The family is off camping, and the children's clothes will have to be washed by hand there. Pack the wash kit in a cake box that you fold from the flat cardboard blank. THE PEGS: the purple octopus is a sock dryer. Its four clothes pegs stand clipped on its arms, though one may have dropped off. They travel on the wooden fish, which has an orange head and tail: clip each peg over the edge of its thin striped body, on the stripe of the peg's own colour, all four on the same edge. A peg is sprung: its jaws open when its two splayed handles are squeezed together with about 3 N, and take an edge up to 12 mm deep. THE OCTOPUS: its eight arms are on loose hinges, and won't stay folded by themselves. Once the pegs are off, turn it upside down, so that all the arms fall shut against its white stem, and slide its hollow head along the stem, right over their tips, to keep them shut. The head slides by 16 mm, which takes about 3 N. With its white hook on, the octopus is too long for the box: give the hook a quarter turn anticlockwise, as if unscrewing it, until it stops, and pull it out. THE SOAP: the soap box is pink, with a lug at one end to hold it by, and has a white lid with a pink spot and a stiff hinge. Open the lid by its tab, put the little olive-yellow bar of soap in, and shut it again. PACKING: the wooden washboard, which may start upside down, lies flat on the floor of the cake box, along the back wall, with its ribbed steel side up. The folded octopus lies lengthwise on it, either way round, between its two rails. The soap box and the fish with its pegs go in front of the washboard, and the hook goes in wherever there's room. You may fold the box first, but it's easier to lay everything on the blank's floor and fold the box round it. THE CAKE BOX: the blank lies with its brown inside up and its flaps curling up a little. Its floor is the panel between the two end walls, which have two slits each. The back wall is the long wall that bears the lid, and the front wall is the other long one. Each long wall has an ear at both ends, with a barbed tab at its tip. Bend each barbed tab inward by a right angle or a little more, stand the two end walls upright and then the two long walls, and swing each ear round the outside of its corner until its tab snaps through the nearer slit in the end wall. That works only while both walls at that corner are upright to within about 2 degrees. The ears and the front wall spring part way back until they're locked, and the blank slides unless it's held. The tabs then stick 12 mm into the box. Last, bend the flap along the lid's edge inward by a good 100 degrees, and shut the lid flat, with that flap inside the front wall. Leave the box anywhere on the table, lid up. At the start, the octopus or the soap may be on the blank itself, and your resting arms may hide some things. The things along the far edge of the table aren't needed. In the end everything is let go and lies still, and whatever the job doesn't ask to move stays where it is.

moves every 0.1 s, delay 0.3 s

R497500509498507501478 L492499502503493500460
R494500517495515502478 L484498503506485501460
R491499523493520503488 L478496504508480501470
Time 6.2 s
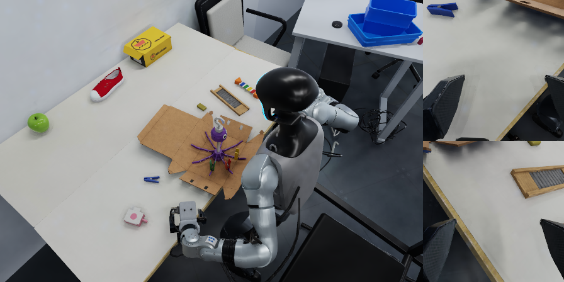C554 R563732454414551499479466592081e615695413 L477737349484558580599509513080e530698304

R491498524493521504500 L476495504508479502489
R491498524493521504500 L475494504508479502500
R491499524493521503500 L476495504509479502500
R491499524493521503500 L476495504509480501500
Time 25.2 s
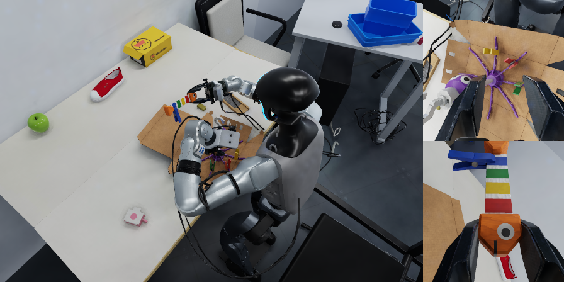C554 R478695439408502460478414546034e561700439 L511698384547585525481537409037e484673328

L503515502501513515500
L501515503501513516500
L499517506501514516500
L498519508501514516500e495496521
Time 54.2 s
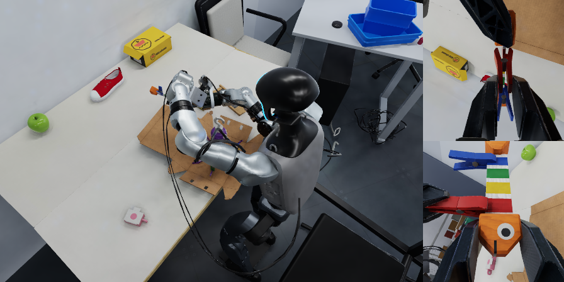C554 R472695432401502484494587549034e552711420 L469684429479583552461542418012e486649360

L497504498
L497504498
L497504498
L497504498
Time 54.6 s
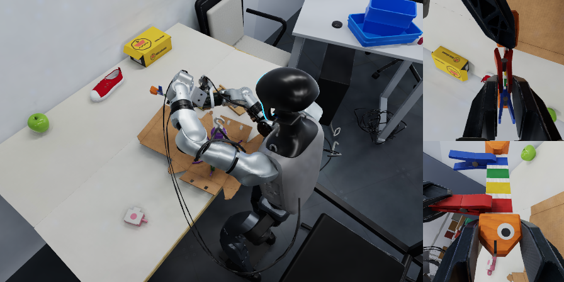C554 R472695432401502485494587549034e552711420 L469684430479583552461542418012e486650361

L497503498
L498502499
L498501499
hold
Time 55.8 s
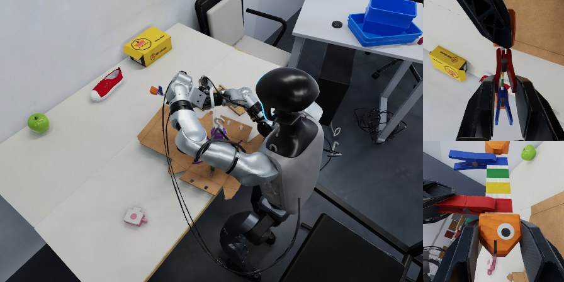C554 R472695432401502485494587549034e552711420 L468685430479583552461541418023e486650361

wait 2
L505489487499504501500
L511478475498508503500
L519483469496515505500
L526496472495519506500
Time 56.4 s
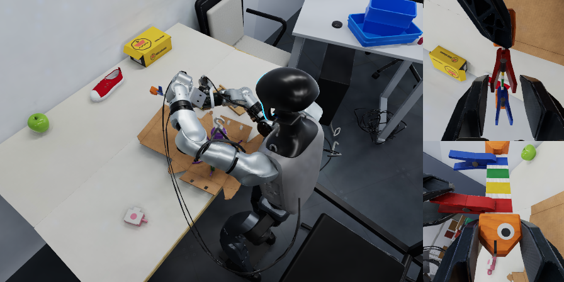C554 R472695432401502484494587549034e552711420 L468685429478583551461541417031e486650360

L527506473494522507507
L526507475495522509507
L525509477495523508500
L523511478495523508500
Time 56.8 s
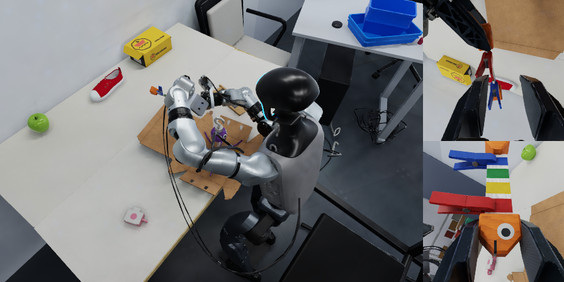C554 R472695432401502484494587549034e552711420 L472681418481584551448535422033e486647350

L522513479494523507500
L521516480494522506500
L520518481493522505500e497510491
L519519481493522505500e496511493
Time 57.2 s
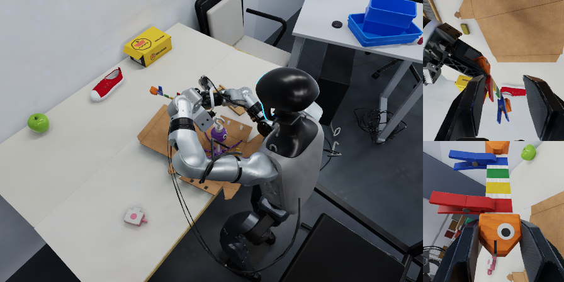C554 R472695432401502484494587549034e552711420 L479684409486585550427525437037e485648342

L519518483494523505500
L517518484494523505500
L517521484493522505500
L516523484493521504500
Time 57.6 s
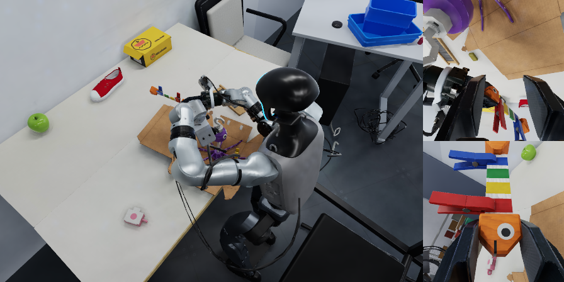C554 R472695432401502484494587549034e552711420 L485691402494589545412516456037e485651339

L515525486493521504500
L514526487492521504500
L514527489492521505500
L514529490492521505500
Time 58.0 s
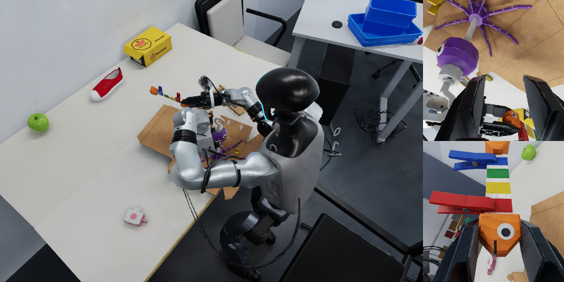C554 R472695432401502484494587549034e552711420 L491698396500592539403510478037e484654338

L512530492492520504500
L509527494493517504500
L506523496494514503500
L504513497497508502500
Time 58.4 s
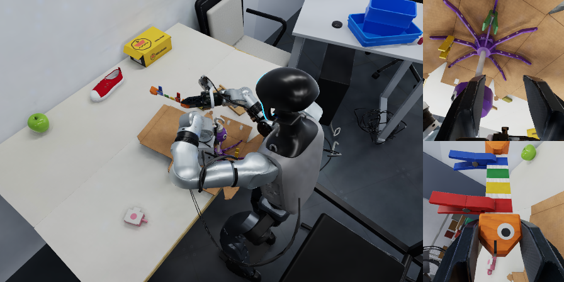C554 R472695432401502484494587549034e552711420 L496708392505596529400504502037e482658341

L504511498498507502500
L504511498498507501500
L505512498497507501500
L504510498497506501500
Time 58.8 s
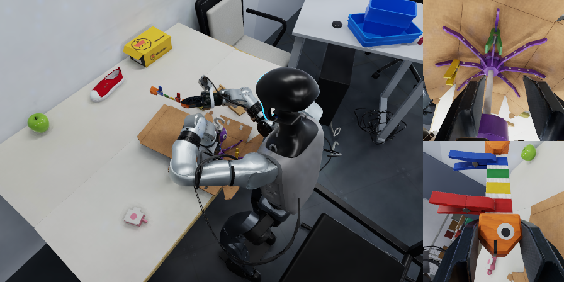C554 R472695432401502484494587549034e552711420 L497716391505597522401502516037e481662345

L504509498497505501500
L504510497497505501500
L503510496497505501500
L503509496497505500500
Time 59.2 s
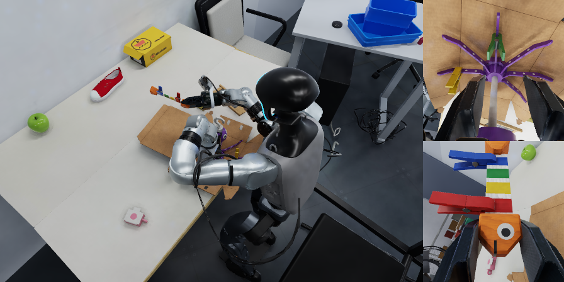C554 R472695432401502484494587549034e552711420 L498719390505598519403501523037e480664347

L503506497498503500500e500497502
L503503499e501495501
L502502499
L503502498
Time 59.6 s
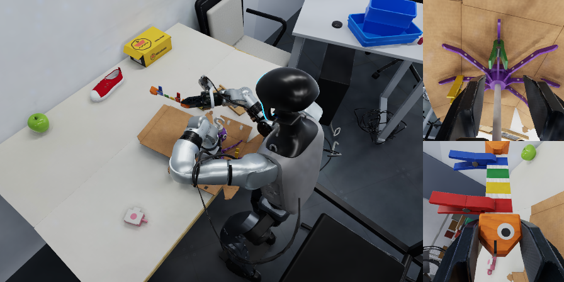C554 R472695432401502484494587549034e552711420 L499722390505599516404501527037e480666349

L502501499
L502501499
hold
hold
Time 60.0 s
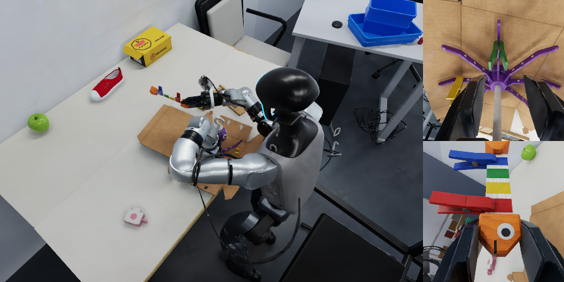C554 R472695432401502484494587549034e552711420 L499722390505599515404501527037e480665349

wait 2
R512509501 L502506500
R524518503 L504513500
R525516503 L504513500
R514505501 L502515500
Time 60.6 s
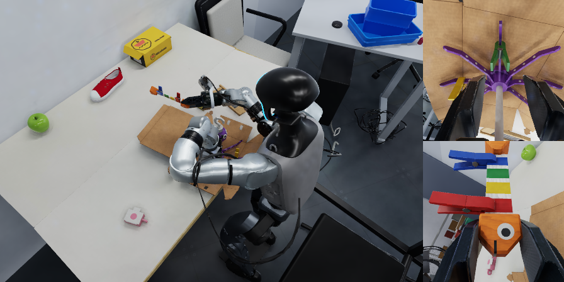C554 R472696432401502485494587549034e553711420 L500722390506599515404501528037e480665349

R505498500 L501517500
R503500501 L500515500
R503501501 L500509501
R502501501 L500504501
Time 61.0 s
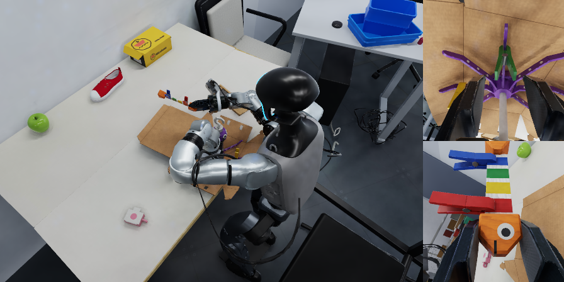C554 R478700432401502485494587549034e558714419 L501727389506599515404502528038e480668349

R502501501 L500502500
hold
hold
L501501499500499500469
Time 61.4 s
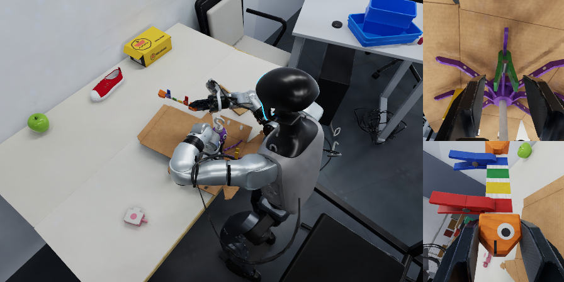C554 R478700432401502485494587549034e558714419 L501730390506599515404501528038e480670350

L501501499500499500469
L501500499500499500482
L501500499500500499495
hold
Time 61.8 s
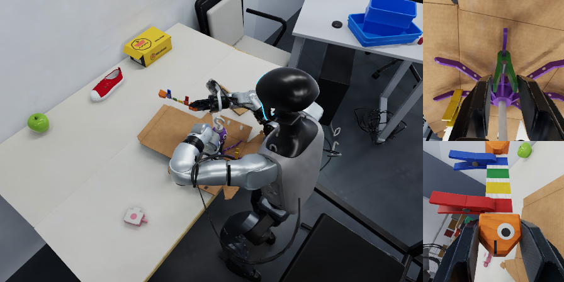C554 R479700433401502484494587549034e559714419 L501730390505599516404501528018e480670350

hold
L497485501501499501490
L495470501501497500490
L496460500501496498490
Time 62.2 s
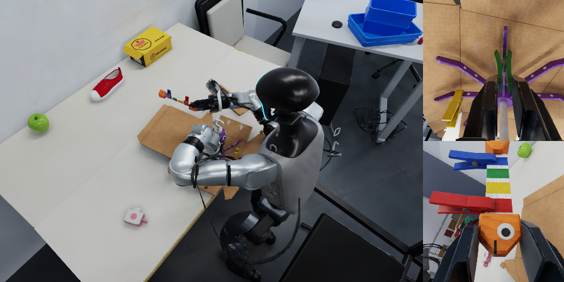C554 R479700433401502484494587549034e559714419 L501730389506599515404502527012e480670349

L488464499503490496490
L479469499505484495490
L473472501506480495490
L472472503507480495490
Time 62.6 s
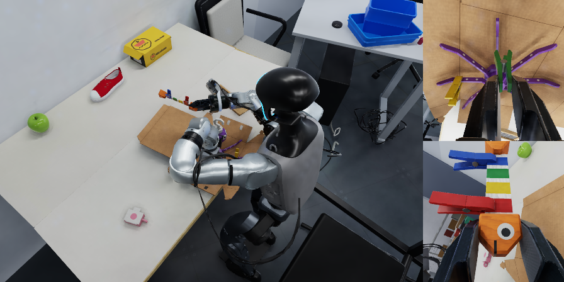C554 R479700433401502484494587549034e559714419 L498721390504598518403500523012e480664347

L473473506508480494490
L474473508508479494490
L477474513508479495490
L479475515508478495490
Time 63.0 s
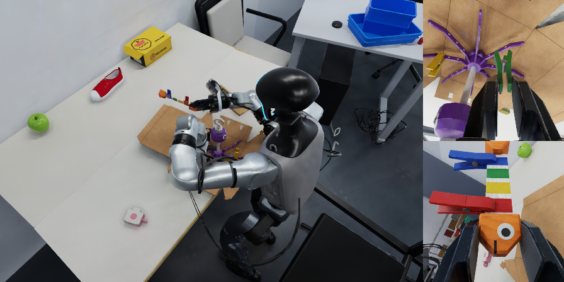C554 R479700433401502484494587549034e559714419 L489711389504597525400504500012e482660340

L480477516507478494490
L480477517508478494490
L482477519508478494490
L483477522508478494490
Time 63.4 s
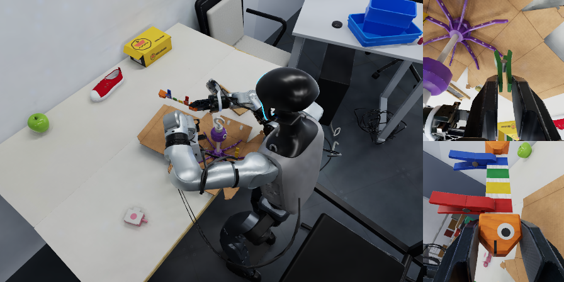C554 R479700433401502484494587549034e559714419 L480702393501594534404510476012e483656339

L485478525508478494490
L485478526508477494490
L486477527508477494490
L487477528509477494490
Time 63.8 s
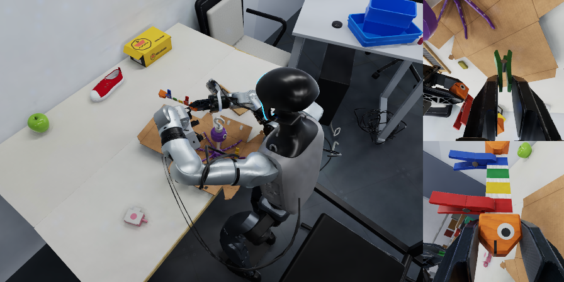C554 R479700433401502484494587549034e559714419 L474695400496591542413518453012e484653342

L489478532509477494490
L492478536509477494490
L494478537509478495490
L494479532508480496490
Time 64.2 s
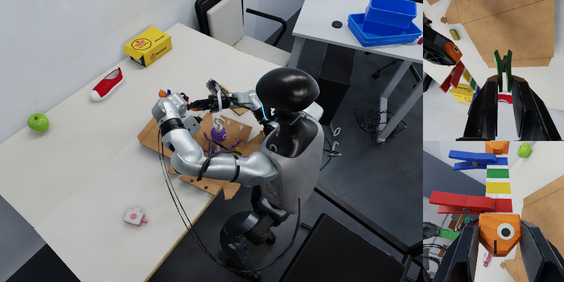C554 R479700433401502484494587549034e559714419 L470688409489588547430526434012e484650347

L494482527507484497490
L496487517505490498490
L496492513504492498490
L496495513504493499490
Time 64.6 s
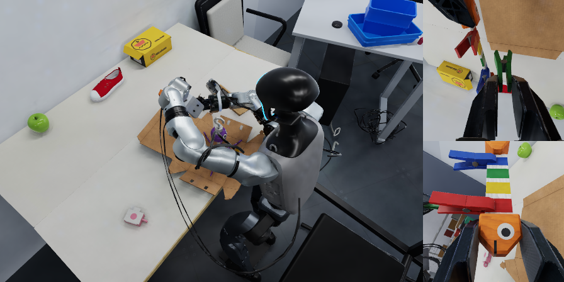C554 R479700433401502484494587549034e559714419 L469683421482585550448535422012e485649355

L497497515504494499490
L496498512503495499490
L497498510503496499490
L497498509503496499490
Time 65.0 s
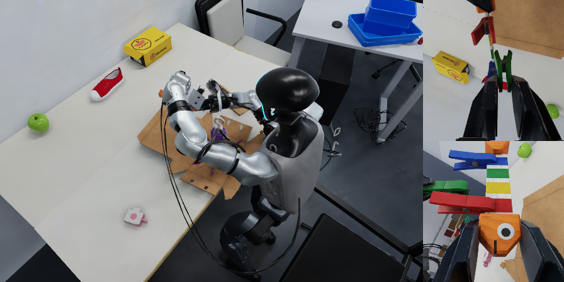C554 R479700433401502484494587549034e559714419 L468682426480584550455538419012e486649359

L497499510503496499490
L497499510503496500490
L497497508503496500490
L497496504502497500490
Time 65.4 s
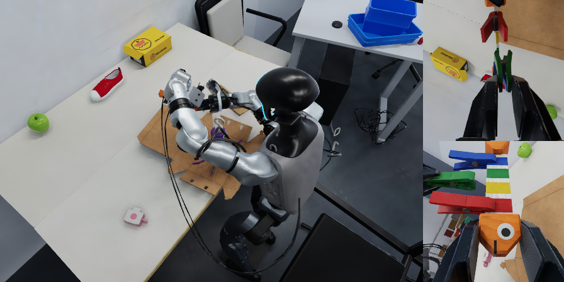C554 R479700433401502484494587549034e559714419 L468683429478583551459539418012e487649362

L498496502
L498496501
L498497502
L499497502
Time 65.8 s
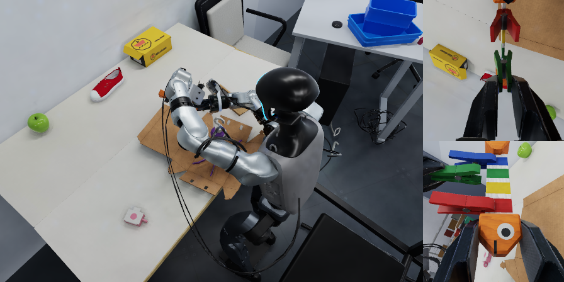C554 R479700433401502484494587549034e559714419 L467684431477583551461540417012e487650363

L499497501
L500498501
L500498501
L500498500
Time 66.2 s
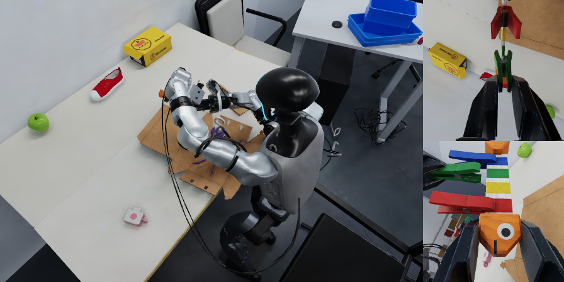C554 R479700433401502484494587549034e559714419 L467683431477583551462541417012e487650364

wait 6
L499502501
L498504501
L498505501
L498508501
L498509502
L498509502
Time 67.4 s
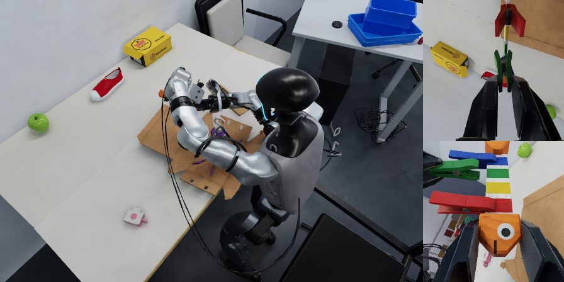C554 R479700433401502484494587549034e559714419 L467683432477582552462542418012e487650363

L497509502
L497509502
L497507502
L498505501
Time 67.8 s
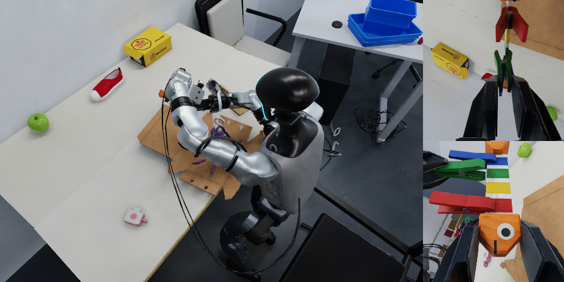C554 R479700433401502484494587549034e559714419 L467684433478582553462542418012e487650364

L498504500
L499504499
L499503499
L499504499
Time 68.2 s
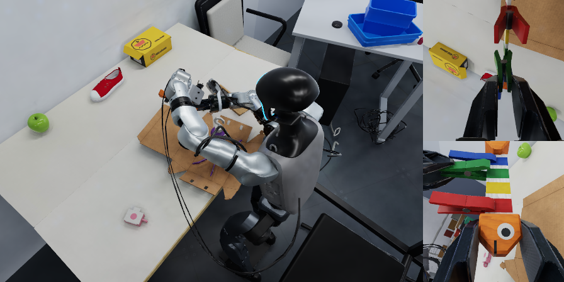C554 R479700433401502485494587549034e559714419 L467686434477582552462542417012e487651365

L499503499
hold
hold
hold
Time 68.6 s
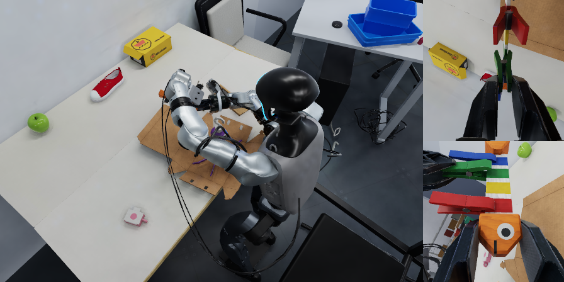C554 R479700433401502484494587549034e559714419 L466686433477582552462542417012e487651365

L500502500
L499503500
L499502500500500500521
L500501500500500500521
L500500500500500500514
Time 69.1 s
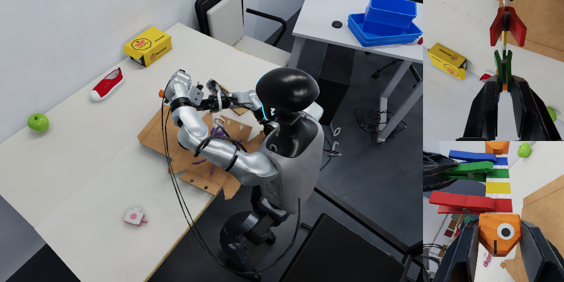C554 R479700433401502484494587549034e559714419 L466687433477582552462541417012e487651365

hold
hold
hold
hold
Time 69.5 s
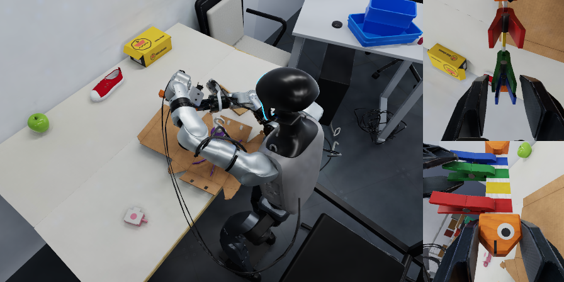C554 R479700433401502484494587549034e559714419 L466687433477582552462541417031e487651365

L507488494
L514477488
L520472487500501498500
L531479492500502497500
L538486494500502496500
L543489495499502496500
